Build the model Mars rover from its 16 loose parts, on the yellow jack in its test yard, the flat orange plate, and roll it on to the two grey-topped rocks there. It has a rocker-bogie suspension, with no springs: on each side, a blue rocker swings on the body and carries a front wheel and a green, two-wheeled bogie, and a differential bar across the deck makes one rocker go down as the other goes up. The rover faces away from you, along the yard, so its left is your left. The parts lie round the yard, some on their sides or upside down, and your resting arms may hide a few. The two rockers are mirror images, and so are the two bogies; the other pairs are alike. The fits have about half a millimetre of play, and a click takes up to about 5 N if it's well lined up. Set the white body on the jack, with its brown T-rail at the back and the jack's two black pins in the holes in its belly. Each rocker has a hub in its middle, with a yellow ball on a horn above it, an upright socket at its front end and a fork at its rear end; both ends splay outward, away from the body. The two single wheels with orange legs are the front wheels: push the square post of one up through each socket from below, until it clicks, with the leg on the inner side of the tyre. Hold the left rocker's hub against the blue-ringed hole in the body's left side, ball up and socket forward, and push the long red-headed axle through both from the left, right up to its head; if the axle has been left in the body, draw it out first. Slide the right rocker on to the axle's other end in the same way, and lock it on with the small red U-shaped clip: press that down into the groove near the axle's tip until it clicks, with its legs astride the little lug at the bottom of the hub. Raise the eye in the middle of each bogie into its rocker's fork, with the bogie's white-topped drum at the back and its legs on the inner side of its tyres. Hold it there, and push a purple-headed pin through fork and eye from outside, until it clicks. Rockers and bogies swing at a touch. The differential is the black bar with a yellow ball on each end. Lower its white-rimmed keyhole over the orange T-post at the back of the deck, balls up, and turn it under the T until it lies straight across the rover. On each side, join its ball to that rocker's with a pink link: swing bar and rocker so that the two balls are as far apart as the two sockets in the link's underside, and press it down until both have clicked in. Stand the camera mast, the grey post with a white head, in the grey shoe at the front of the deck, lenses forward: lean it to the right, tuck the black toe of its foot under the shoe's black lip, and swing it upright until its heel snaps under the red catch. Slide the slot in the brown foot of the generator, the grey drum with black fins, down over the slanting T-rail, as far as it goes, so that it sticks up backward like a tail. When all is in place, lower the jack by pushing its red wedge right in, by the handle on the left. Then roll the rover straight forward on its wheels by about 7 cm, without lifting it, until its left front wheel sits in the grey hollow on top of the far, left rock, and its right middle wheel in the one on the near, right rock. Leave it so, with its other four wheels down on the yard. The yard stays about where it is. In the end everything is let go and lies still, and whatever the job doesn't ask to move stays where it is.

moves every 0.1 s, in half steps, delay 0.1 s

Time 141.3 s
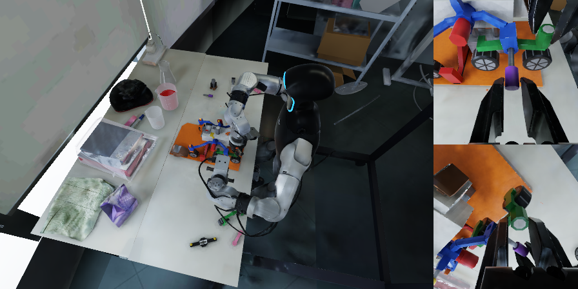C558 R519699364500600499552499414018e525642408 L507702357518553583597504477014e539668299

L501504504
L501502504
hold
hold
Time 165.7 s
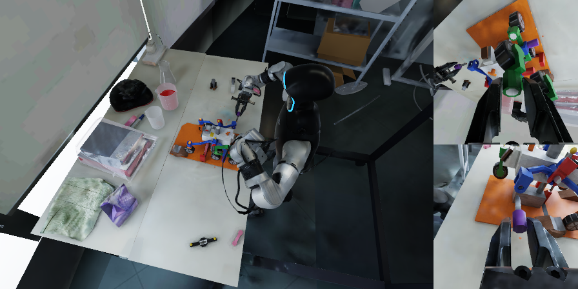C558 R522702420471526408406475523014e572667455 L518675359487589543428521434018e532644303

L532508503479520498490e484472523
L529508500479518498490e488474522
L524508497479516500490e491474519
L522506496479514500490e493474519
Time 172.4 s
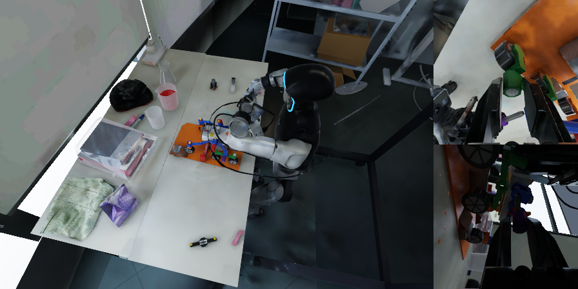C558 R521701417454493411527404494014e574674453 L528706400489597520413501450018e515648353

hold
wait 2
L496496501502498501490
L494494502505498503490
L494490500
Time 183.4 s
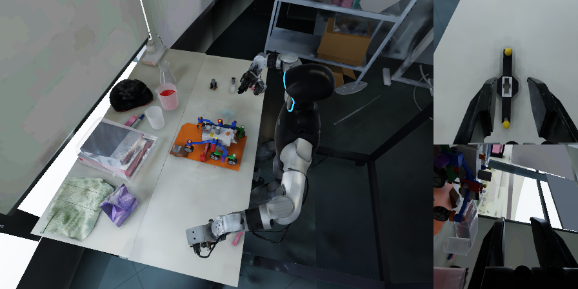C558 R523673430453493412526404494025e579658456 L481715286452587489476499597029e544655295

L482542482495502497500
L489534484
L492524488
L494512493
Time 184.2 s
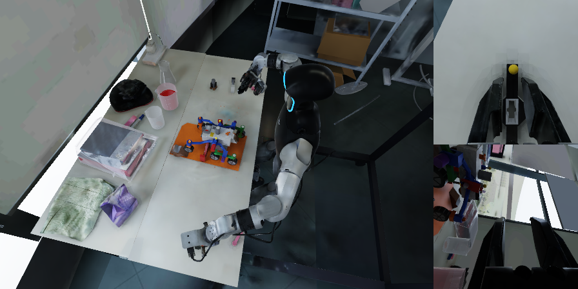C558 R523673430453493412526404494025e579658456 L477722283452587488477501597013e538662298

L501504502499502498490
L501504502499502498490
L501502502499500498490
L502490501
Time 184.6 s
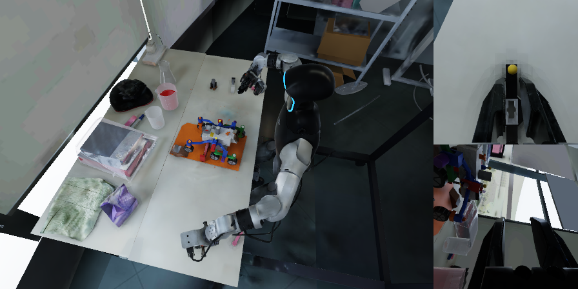C558 R523673430453493412526404494025e579658456 L477722283452587488478501598011e538661298

L501478502
L499452502
L496430501e510476493
L497448505e509486495
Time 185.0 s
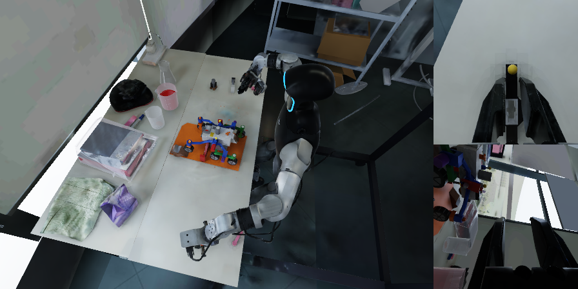C558 R523673430453493412526404494025e579658456 L478718283453588487478503598011e538659297

L499474502
L499488498
L499494498
L499496496
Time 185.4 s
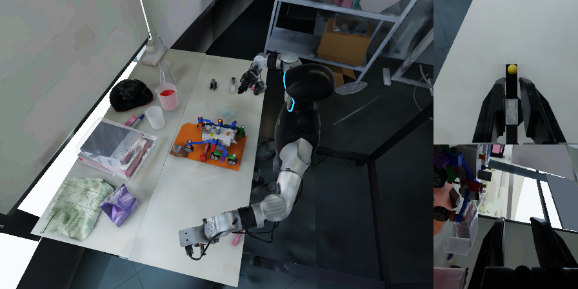C558 R523673430453493412526404494025e579658456 L477713283453588488478501597011e539658297

L499496498
hold
hold
hold
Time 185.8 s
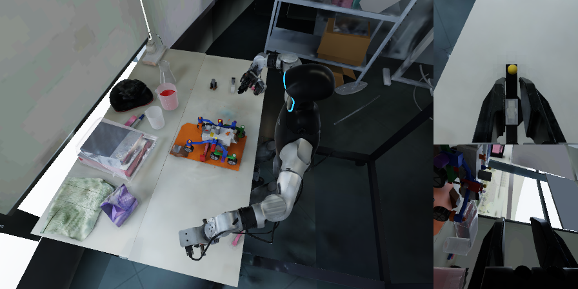C558 R523673430453493412526404494025e578658456 L477713283453587488478502597011e539658297

hold
R449504498507522494500 L479468537506516507490
R402506499511546487500 L459434574510530514490
R385498504502558472500 L448414602515542516490
R393496510495558460500 L451414605515544516490
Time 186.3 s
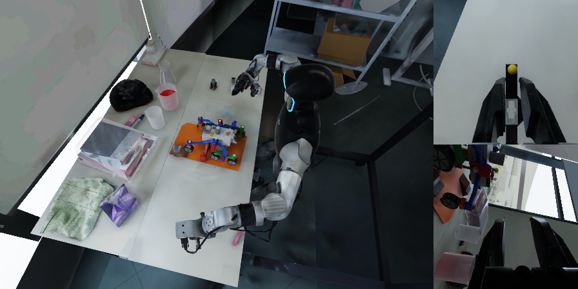C558 R513676430439502421517403484025e578659456 L472705291447585497488496599011e538656298

R422506510487546446500 L458420608513544515490
R446514507481538439500 L463428612512546513490
R479522498475524432500 L469432619512550513490
R501526487471514429500 L474432620512552513490
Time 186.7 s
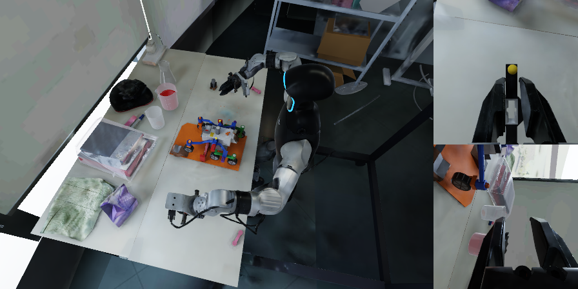C558 R500678432424522439481403488025e577655456 L464688311439577520517487598011e533652301

R523522473469500428500 L481436624510554514490
R539518462467490428500 L487438629510554514490
R558508454466480433500 L498442632511558516490
R569498449465472437500 L508442637509562518490
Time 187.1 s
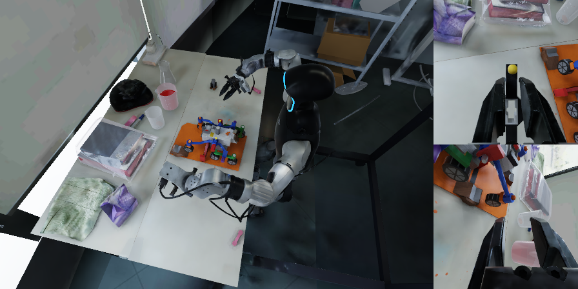C558 R503683428439543434441420502025e575652456 L461676333443568546549483586011e527649306

R580488446467464441500 L521448640507568519490
R584480445465460443500 L531450645505572519490
R556484463475474463500 L546454641504574520490
R524488483487488483500 L559456635504576520490
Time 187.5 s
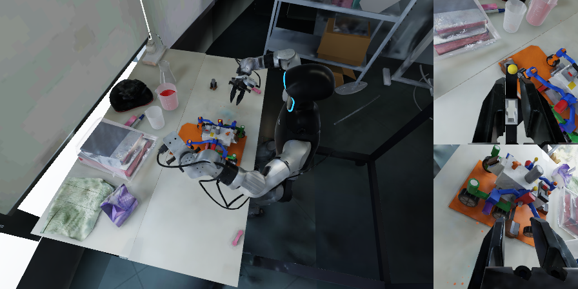C558 R517682419471546416416446500025e574652456 L465667357460560570580485558011e522647313

R505494495495498495500 L575460626499580519490
R499494496 L584462620497582520490
R499496496 L594476602493584521490
R499496498 L597488587491584519490
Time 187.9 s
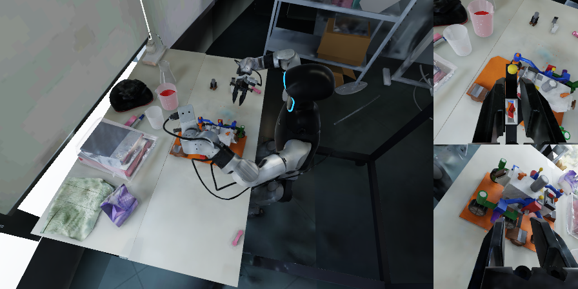C558 R518682418475545414413450499025e574652456 L478660379492556582599494514011e518645320

R499496498 L600508567485582521490
L601522556483582521490
L601542540479580521490
L600554530477582521490
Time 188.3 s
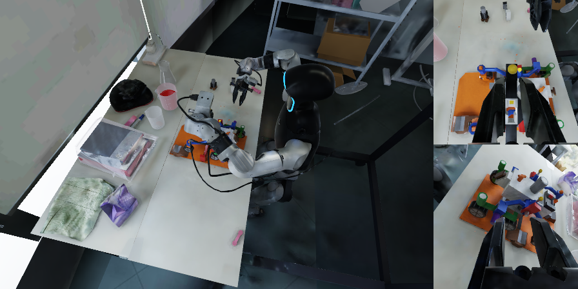C558 R518681418475544414413450500025e574652456 L495663390525563574594503466011e516645327

L591572512473580522490
L583586499471578523490e494502531
L578598488469578523490e494500531
L579606484467578522490
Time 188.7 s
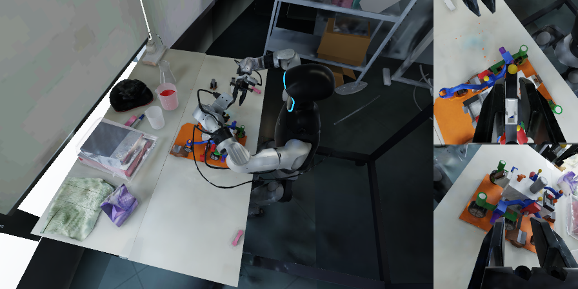C558 R518681418475544414413450500025e574652456 L511676391545577546567505426011e514646332

L553570489480552516490
L523530493490524509490
L504504499497506503490
L503500503
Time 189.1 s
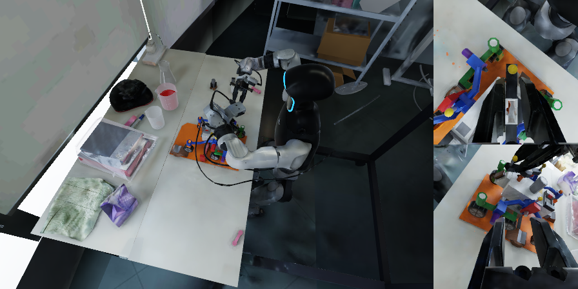C558 R518681418475544414413450500025e574652456 L519687388548585523544500410011e514647336

L504498505
L504498505
L501498504
hold
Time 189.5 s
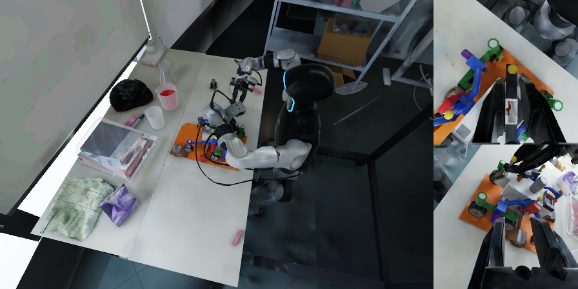C558 R518681418475544414413450500025e574652456 L519687389548585523543499410011e514647336

hold
hold
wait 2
L499504502499500504490
L497508503498500509490
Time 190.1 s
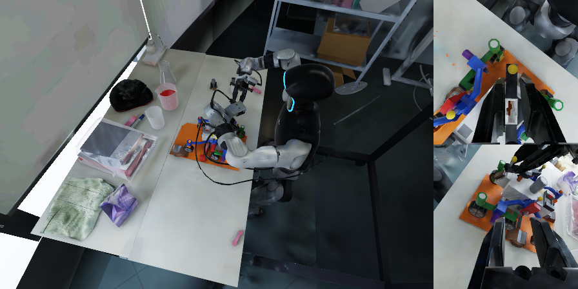C558 R518681418475544414413450500025e574652456 L519687389548585522543499410011e514647337

L499506502500500508490
L501504502
hold
hold
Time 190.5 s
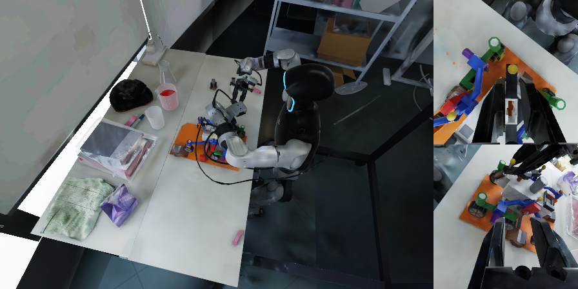C558 R518681418475544414413450500025e574652456 L519688389545587522542501409011e514647337

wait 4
L498504501
L496506501499500502490
L496510501
L498510501
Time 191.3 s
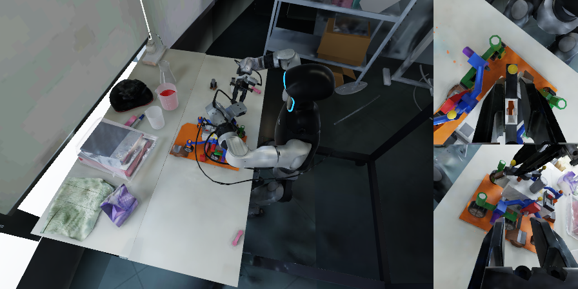C558 R518681418475544414413450500025e574652456 L519688389544587522543501410011e514646337

L501510502e502488501
L502512501e502486501
L502514499
L500500500500500500490
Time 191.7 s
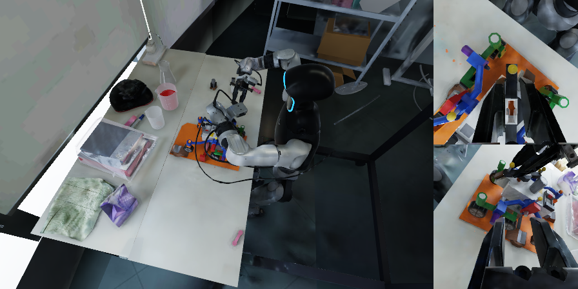C558 R518681418475544414413450500025e574652456 L519690389543588520541501409011e514645337

L500500500
hold
hold
hold
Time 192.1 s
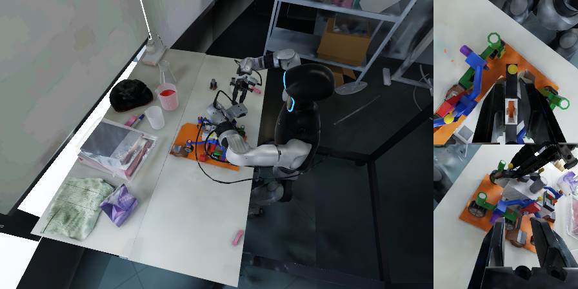C558 R518681418475544414413450500025e574652456 L519690389542588520541501409011e514644337

hold
L500496500
L500490500
L501492502
L501494502
L501496502
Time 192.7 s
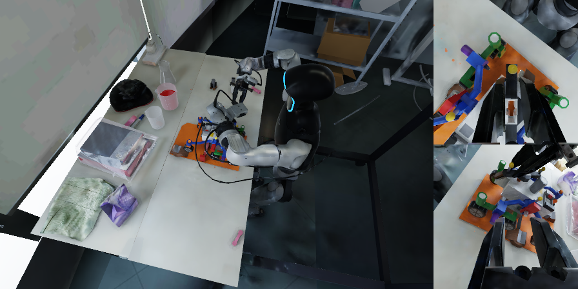C558 R518681418475544414413450500025e574652456 L519690389542589520541502409011e514644337

L501496502
L501496502
L501496502
L501496502
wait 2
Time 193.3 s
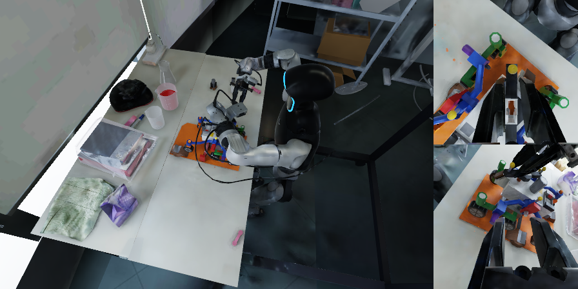C558 R518681418475544414413450500025e574652456 L518689389542588521542502409011e514644337

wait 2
L502502499501500496490
L502504499500498492490
L502508499500498494490
L501512498
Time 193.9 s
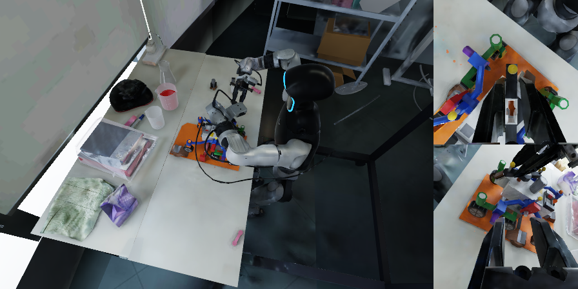C558 R518681418475544414413450500025e574652456 L519689389544587521542501409011e514644337

L499514498
L499514498e501492502
L499516498e503490503
L499516498
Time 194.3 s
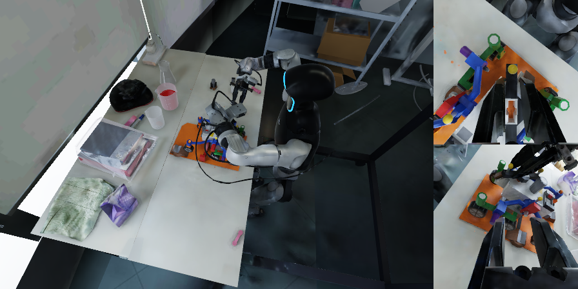C558 R518681418475544414413450500025e574652456 L519690389544587521542500409011e514645337

L499516498
L499516498
L499512498
L499510498
